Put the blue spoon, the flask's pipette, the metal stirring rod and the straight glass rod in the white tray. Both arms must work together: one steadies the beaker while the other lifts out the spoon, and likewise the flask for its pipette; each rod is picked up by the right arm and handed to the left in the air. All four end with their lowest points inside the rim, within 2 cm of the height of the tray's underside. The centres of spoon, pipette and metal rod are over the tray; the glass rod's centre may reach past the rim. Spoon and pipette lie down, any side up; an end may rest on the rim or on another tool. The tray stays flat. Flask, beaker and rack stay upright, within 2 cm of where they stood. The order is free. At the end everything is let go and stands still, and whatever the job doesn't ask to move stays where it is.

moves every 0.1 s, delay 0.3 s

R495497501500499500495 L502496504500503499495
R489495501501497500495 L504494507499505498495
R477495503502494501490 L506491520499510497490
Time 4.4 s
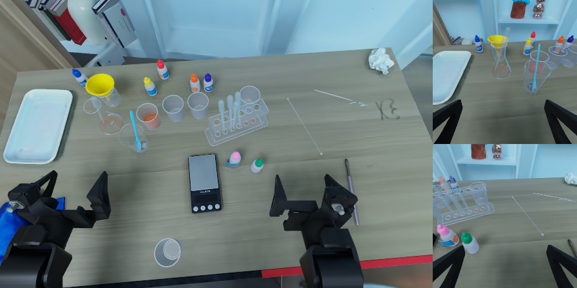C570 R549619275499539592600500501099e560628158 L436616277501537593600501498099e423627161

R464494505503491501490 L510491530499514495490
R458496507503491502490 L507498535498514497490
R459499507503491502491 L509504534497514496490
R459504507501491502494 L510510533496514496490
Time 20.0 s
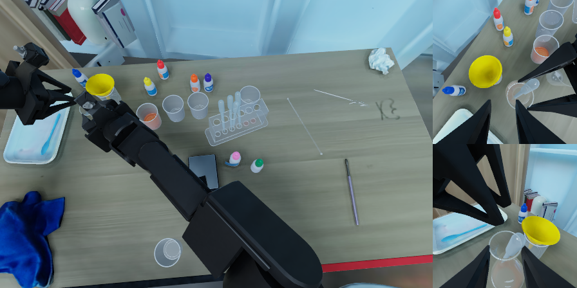C570 R433619314423526559561500579037e528584240 L428610317548577542555511417029e388579225

L503496495503506498500
R499500499 L501497495502505499500
R499500499 L499499495502504500500
L498500497
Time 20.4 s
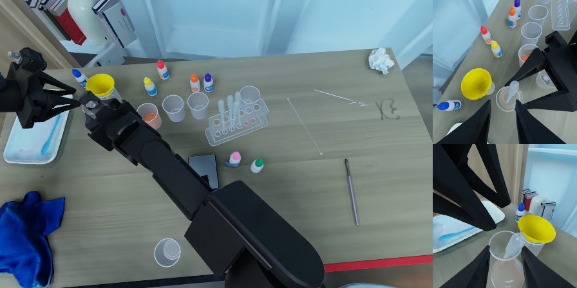C570 R434619315424526559562500579037e528584240 L432608315556572540546513412029e387578224

L499501498501503500500
L502500498502505499500
Re500494503 L501500500501503499500
Re500494503 L500499501
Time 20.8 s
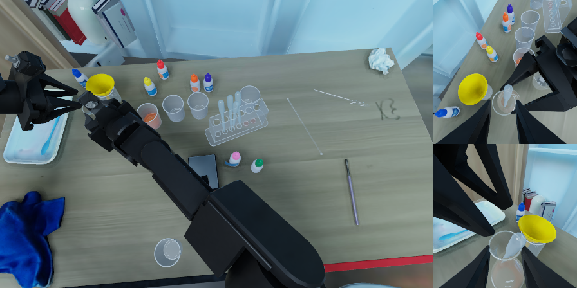C570 R434619315424526559561500579037e528583240 L434607313560570539541515410029e387578224

hold
hold
hold
hold
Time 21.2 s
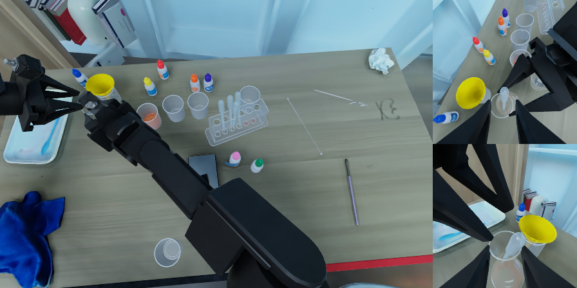C570 R434619315424526559561499579037e528582241 L434607313562569538539515409029e387578225

L501503502
L504506503
L509510504500501500495
L514514505501501500495
L515512505500501499492
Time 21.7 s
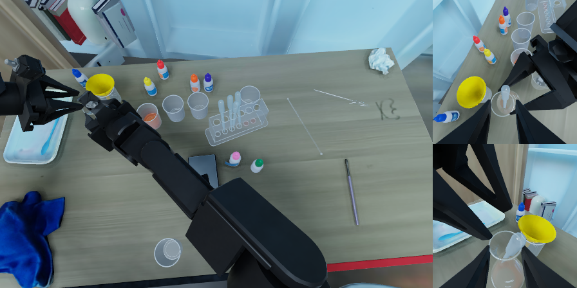C570 R434619315424526559561500579037e528582241 L433608313561570538539516409029e387578225

L512511503499501499495
L506508501499500500490
L504503501499500500490
L504500500500501500492
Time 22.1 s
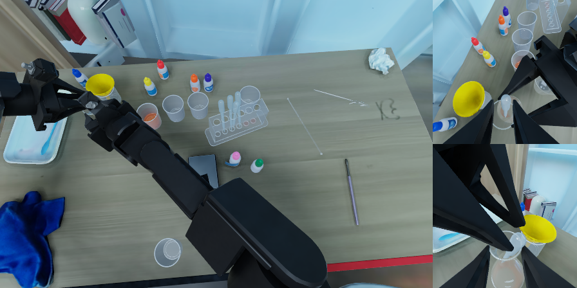C570 R434619315424526559561500579037e528582241 L437612315561569538538516409020e390579226

L504500500500501499494
L504500500500501500495
L503501500500500500495
L504500500500500500495
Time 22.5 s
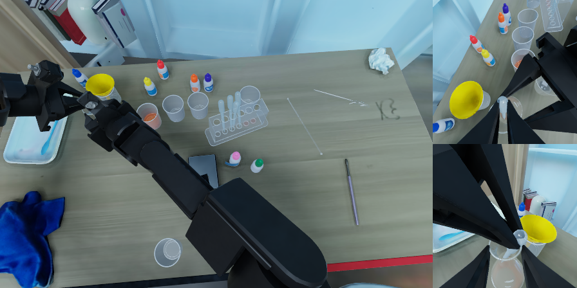C570 R434619315424526559561500579037e528582241 L437613316562569539539516409005e390579227

L503500500500501500495
L502495499502499498505
L502488498504497496500
L502476494507495492500
